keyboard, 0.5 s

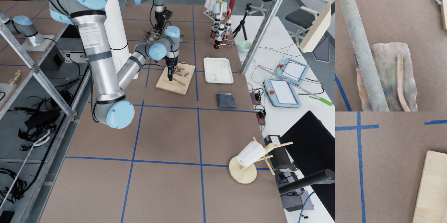R 25 785 824, 0 100 0, 15 0 99, 38. L -59 804 1395, 0 100 0, -45 0 -89, 21. Camera 990, 0 82 57, 100 0 0

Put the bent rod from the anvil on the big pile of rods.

R> w1 x1 L> d21 f40 s9
